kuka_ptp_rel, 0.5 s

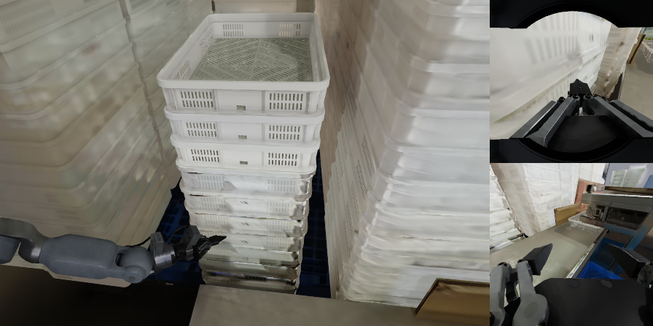R joints -105 60 54 118 31 -6 -20, 416 -341 308, 93 25 -28, 26 -96 2, 98. L joints 71 -62 -17 -83 -28 -14 -24, 540 402 141, 94 27 -19, 28 -96 1, 0. Camera 514 -258 997, 13 76 -63, 98 -20 -4

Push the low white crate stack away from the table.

L: PTP_REL {A1 0.55, A2 3.99, A3 -2.47, A4 3.05, A5 -4.27, A6 -2.36, A7 6.97}
L: GRIP(0.5)
